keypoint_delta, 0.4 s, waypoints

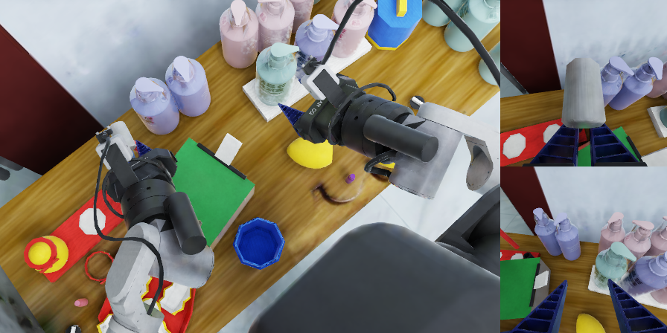R 74 858 308, -63 58 52, 63 0 77, 56. L -209 903 225, -34 58 74, 87 -10 48, 14. Camera 1135, 0 98 20, 100 0 0

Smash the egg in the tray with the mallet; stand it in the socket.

R500500500497500497503500504 L499532504488500494511493509
